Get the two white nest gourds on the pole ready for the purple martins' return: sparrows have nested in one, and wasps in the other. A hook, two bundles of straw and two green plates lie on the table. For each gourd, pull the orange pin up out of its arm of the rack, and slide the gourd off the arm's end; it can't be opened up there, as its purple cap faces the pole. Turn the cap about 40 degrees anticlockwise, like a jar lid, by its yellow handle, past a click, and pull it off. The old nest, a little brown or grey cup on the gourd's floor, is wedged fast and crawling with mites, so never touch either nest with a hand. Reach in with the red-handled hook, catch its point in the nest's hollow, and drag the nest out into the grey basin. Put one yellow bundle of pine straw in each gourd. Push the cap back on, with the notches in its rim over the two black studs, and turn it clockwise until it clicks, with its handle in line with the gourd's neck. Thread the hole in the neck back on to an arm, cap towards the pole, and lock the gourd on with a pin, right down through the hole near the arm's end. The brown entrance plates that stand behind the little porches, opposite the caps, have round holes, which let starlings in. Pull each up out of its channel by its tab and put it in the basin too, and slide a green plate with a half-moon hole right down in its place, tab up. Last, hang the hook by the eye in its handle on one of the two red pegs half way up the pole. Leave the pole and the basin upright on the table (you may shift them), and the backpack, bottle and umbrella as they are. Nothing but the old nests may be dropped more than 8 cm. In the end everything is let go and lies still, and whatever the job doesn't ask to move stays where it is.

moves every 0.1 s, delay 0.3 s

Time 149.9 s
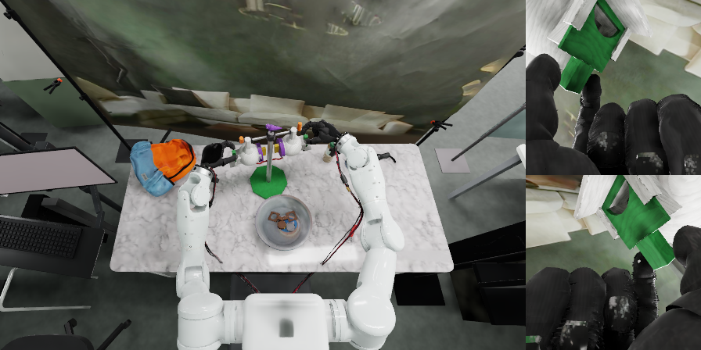C564 R544732407410535475525495403028e601723300 L471732388591535523475503597028e437758268

R529506490505497493500 L457497481
R531518480509495489500 L456506475
R532533467512493485500 L462511476
R531542459514491482500 L468510479
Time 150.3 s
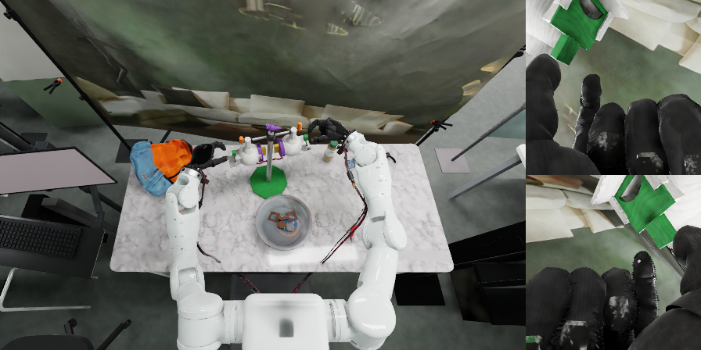C564 R554730406412541474528498404028e604721299 L459728383591534523475502597028e432757264

R530546455514490480500 L478507485
R529546454514490480500 L484505490
R529545454514489481500 L492502495
R529545454514489481500 L497501498
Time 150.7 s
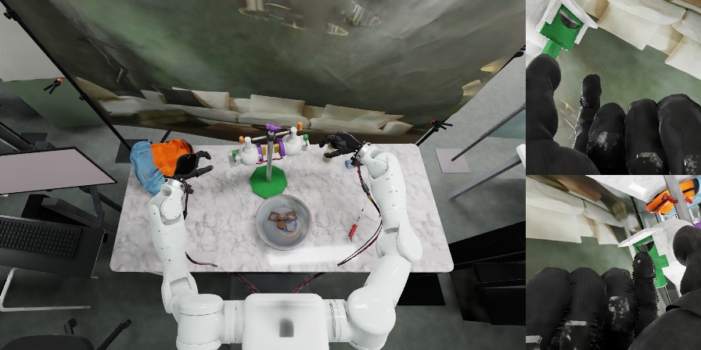C564 R566743393426563475538508408028e614723290 L447732375591534523475502597028e428758257

R529544454514490481500
R529543453514490481500
R529543453514490481500
R529543453514490481500
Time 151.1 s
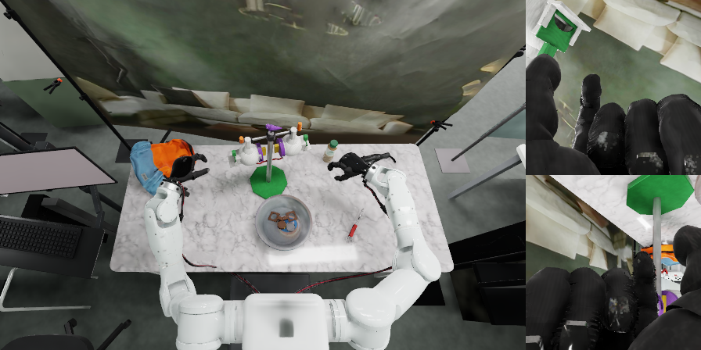C564 R579762375452586483555514418028e626724276 L444733373591535523474502597028e427758255

R529545453514489481500
R529546452513489481500
R529546451513490481500
R529546450513490481500
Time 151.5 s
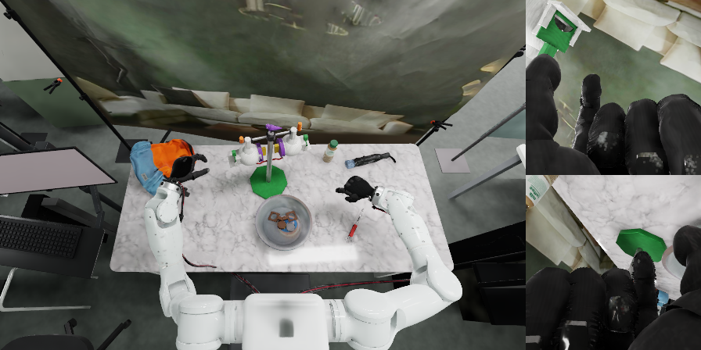C564 R592780358481598501570515430028e634720261 L444733373591535523474502597028e427758255

R525544455511491483500
R523541460509492485500
R517535472507494489500
R512531481504496493500
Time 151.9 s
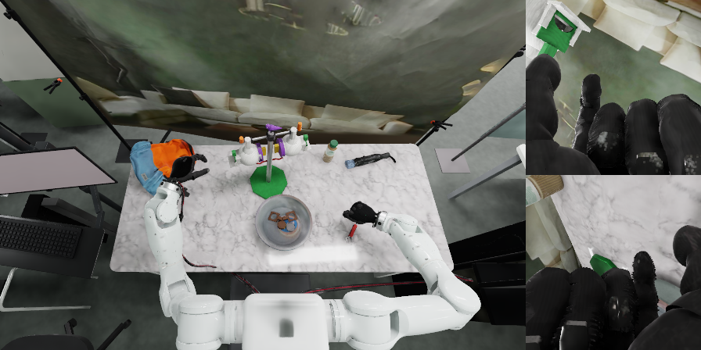C564 R606800338510596525583506445028e639713250 L444733373591535523474502597028e427758255

R507523493502499497500
R503518499
R502509501
R501502501
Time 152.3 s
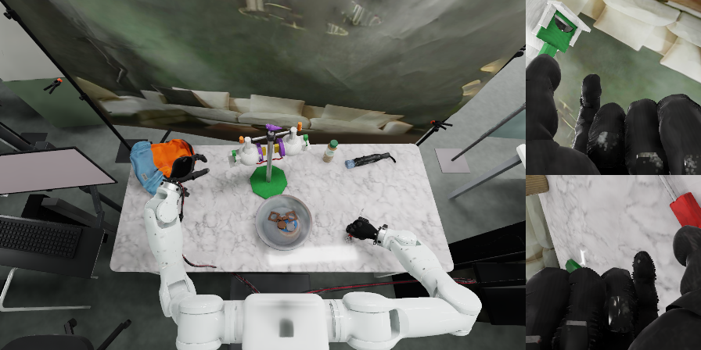C564 R611811331519593533587500451028e639713248 L444733373591535523474502597028e427758255

hold
hold
hold
R501506501
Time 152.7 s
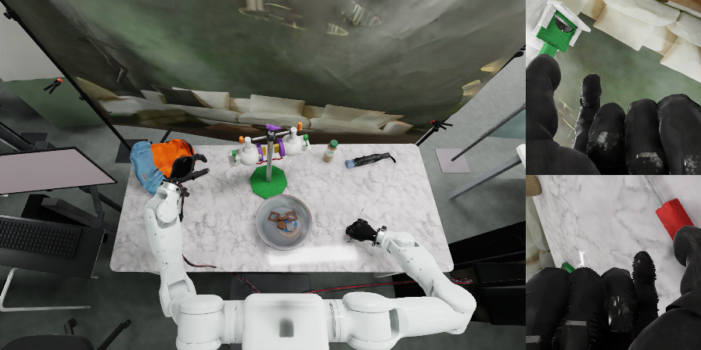C564 R612815331519593533587500450028e638717249 L444733373591535523474502597028e427758255

R501512502500502500500
R501519503
R502522503500502500500
R502518502
R503513502
R502509502500500500485
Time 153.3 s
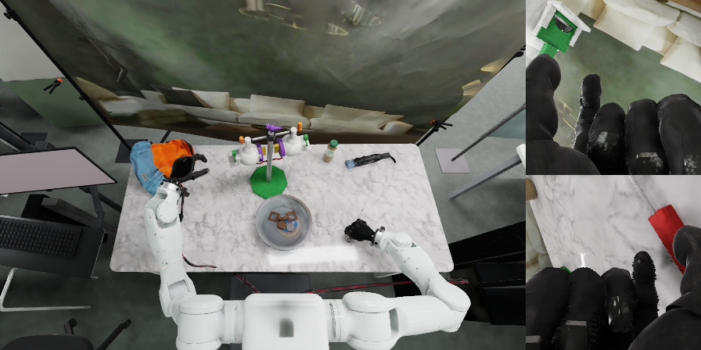C564 R612820332519593532586500449028e637720250 L444733373591535523474502597028e427758255

R501508501500500500485
R500505500500500500480
R500502500500500500487
R500501500500500500491
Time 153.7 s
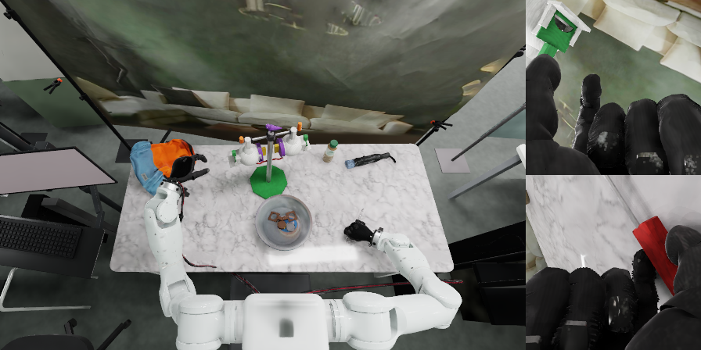C564 R613825332519593532585500448019e635725251 L444733373591535523474502597028e427758255

R500501500500500500491
R500501499500500500491
hold
hold
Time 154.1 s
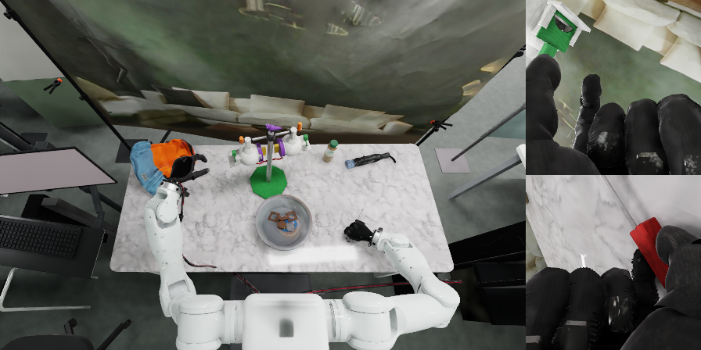C564 R613826332519593532585500448013e634725252 L444733373591535523474502597028e427758255

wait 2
R500492500
R500483500
R497474505499501502491
R493471509498502504491
R479470523495506510491
R468470534492509516491
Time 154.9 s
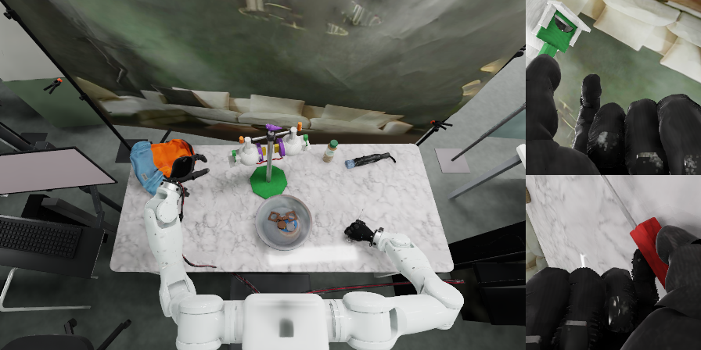C564 R612821332519593530585500447013e635723251 L444733373591535523474502597028e427758255

R458470544491510521491
R455473548489512523491
R455474551488513523491
R455475551488513523491
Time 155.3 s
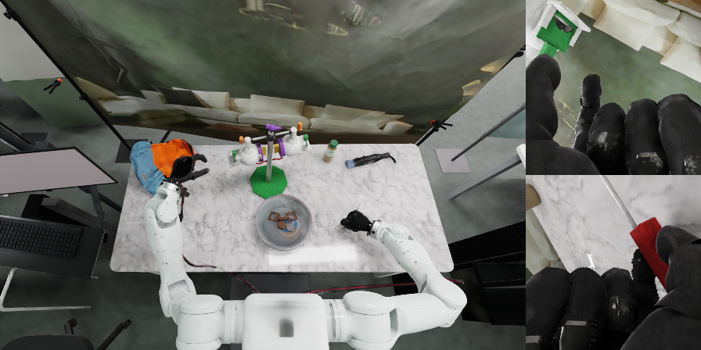C564 R602812340504598518579508439013e635723254 L444733373591535523474502597028e427758255

R455475551488513523491
R456475550488513524491
R456475550488514524491
R456476549487514523491
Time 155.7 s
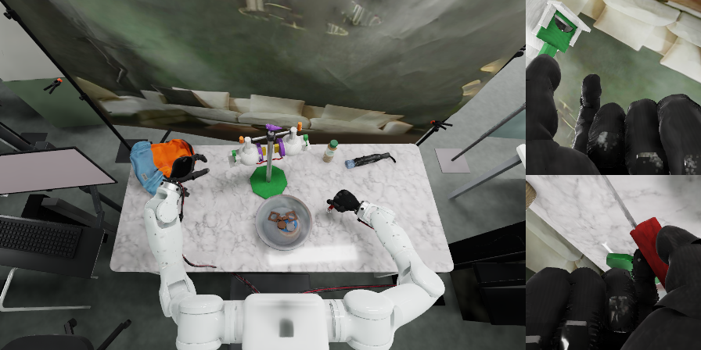C564 R582803359472596500561518422013e626733264 L444733373591535523474502597028e427758255

R455475548487513523491
R456475548488513524491
R456475548488513524491e453510530
R456477548487514523491
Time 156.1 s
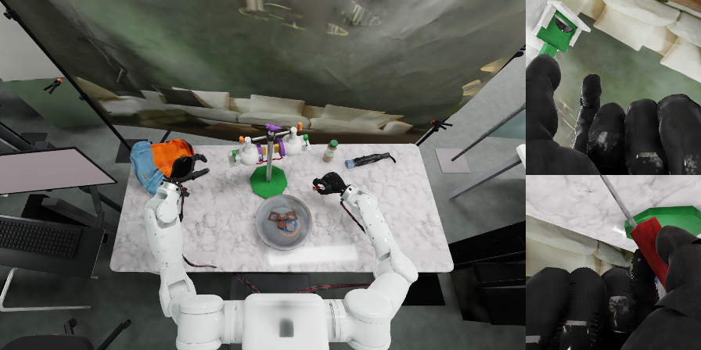C564 R563795378440579490537517409013e612742276 L444733373591535523474502597028e427758255

R459476543489513521491
R462479535490510518491
R468484521494507512491
R471487510497504507491
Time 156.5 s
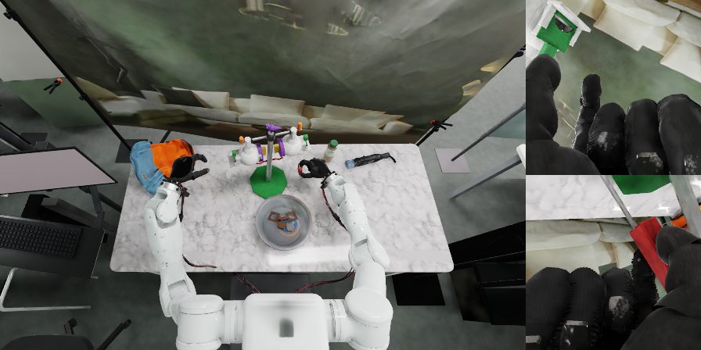C564 R543786396416553490515507401013e594745287 L444733373591535523474502597028e427758255

R479491502499502503491
R483492498
R492494498
R498496500
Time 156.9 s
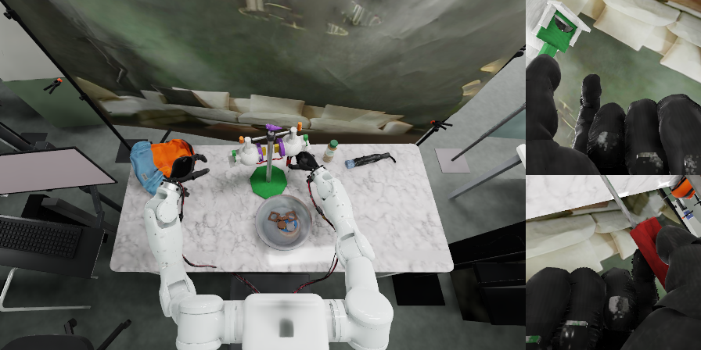C564 R530781403408539494506499400013e584745292 L444733373591535523474502597028e427758255

R501498501
R501498501
R501498501
R501498501
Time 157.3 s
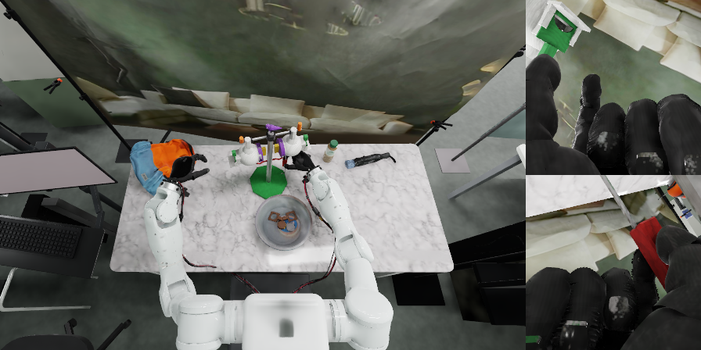C564 R526780402408539495506500400013e583746291 L444733373591535523474502597028e427758255

R501498501
R501498501
hold
R496499499
R492499498
R489501496501499501491
R487502496
R489505496
R491507497
R491508497
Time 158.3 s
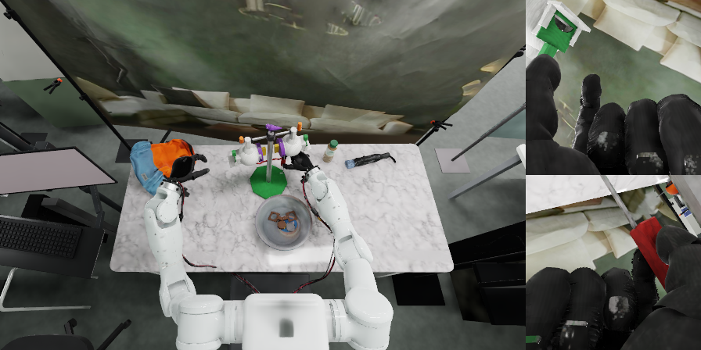C564 R524779402408538495506501400013e582747291 L444733373591535523474502597028e427758255

R491509497
R495509498
R498509498
R499505499
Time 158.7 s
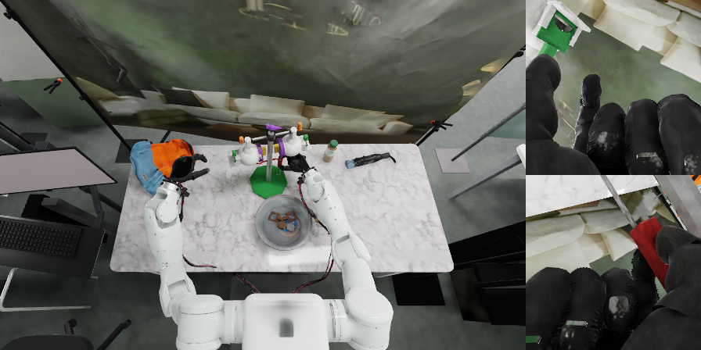C564 R520781401408538495506501400013e580747291 L444733373591535523474502597028e427758255

R498502500
hold
hold
hold
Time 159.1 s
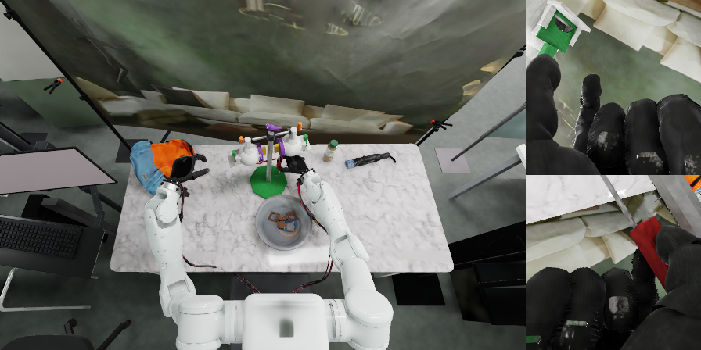C564 R519783401408538495506501400013e579747291 L444733373591535523474502597028e427758255

hold
R500501499500499500525
R500501499500500500525
R501500500500500499515
hold
R509496500
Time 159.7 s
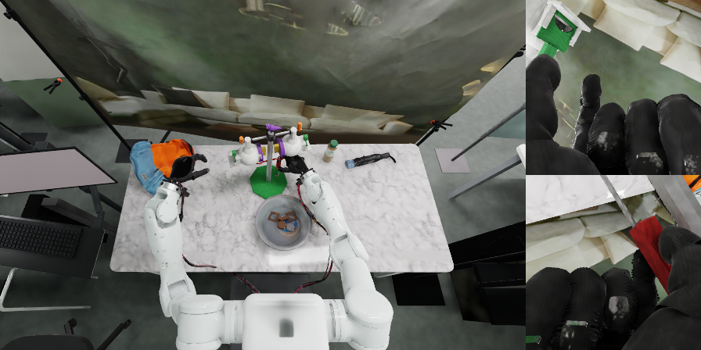C564 R519784400408538494507501400023e579747291 L444733373591535523474502597028e427758255

R517492501
R527489498
R534488494
R539497482
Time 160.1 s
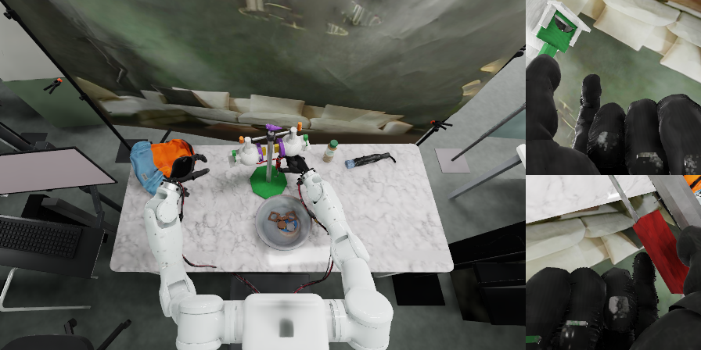C564 R521783400408539494507501400031e581747290 L444733373591535523474502597028e427758255

R540506472
R535512469
R529510473
R520505481
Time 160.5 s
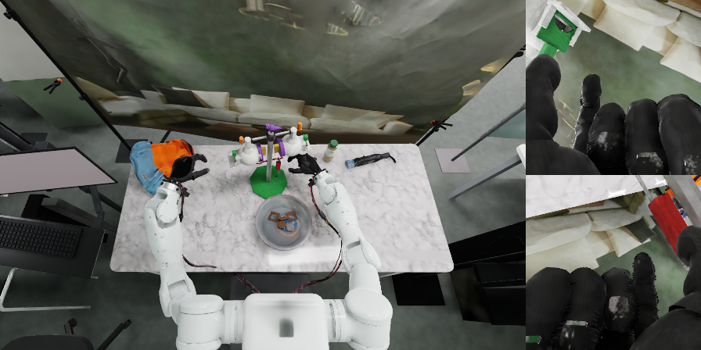C564 R535780396408539494507501400031e591749284 L444733373591535523474502597028e427758255

R514504487
R507501494
R503500498
hold
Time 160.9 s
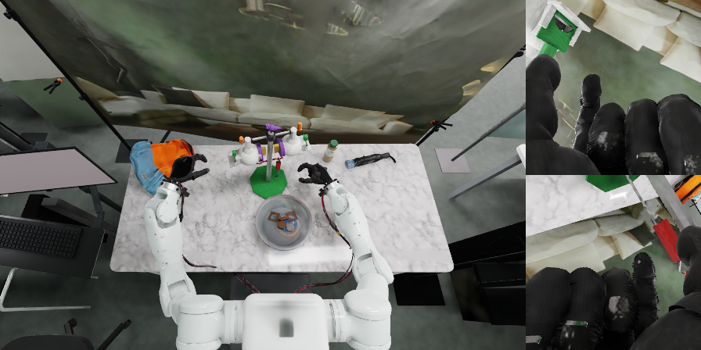C564 R545784387408539494507501400031e600752275 L444733373591535523474502597028e427758255

hold
hold
hold
hold
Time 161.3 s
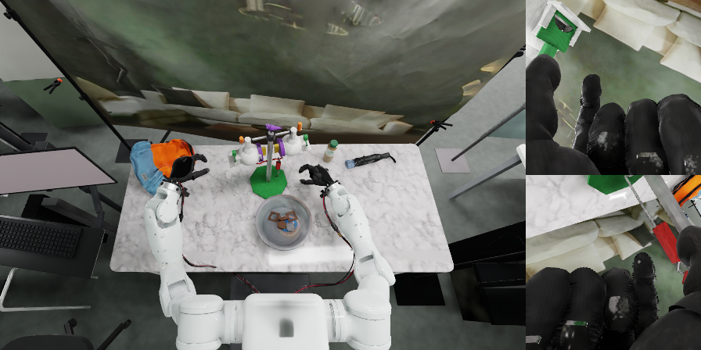C564 R546784386408539494507500400031e601752274 L444733373591535523474502597028e427758255

hold
hold
hold
hold
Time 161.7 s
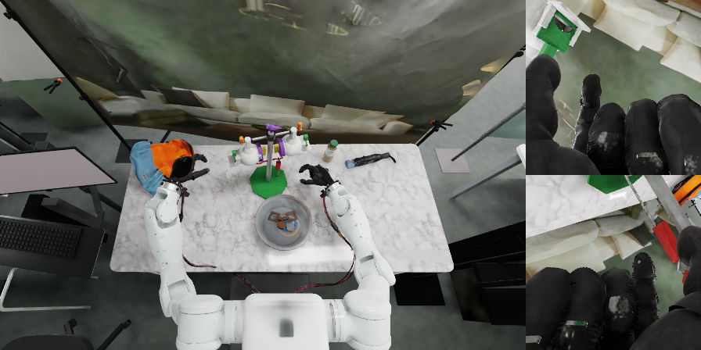C564 R546784386408539494507501400031e601752274 L444733373591535523474502597028e427758255

hold
hold
hold
hold
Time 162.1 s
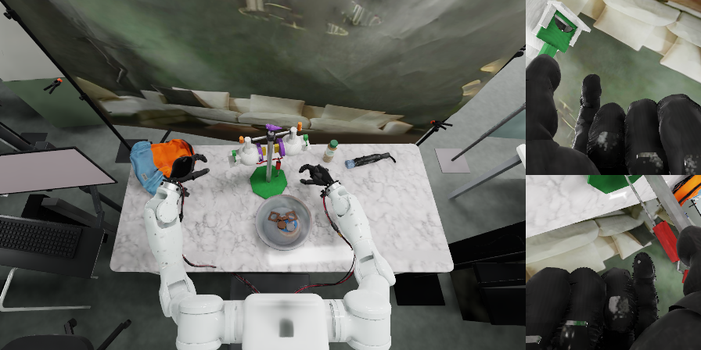C564 R546784386408539494507501400031e601752274 L444733373591535523474502597028e427758255

hold
hold
hold
hold
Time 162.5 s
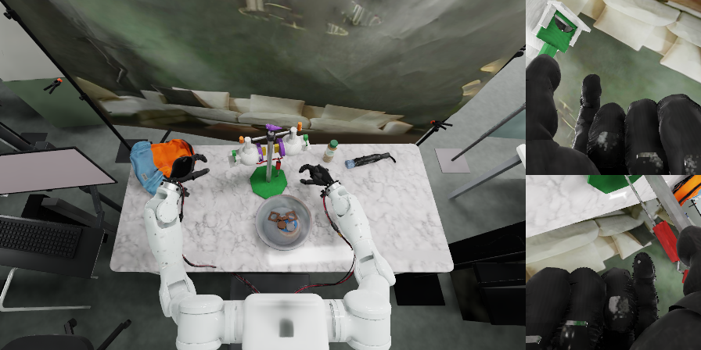C564 R546784386408539494507501400031e601752274 L444733373591535523474502597028e427758255

done
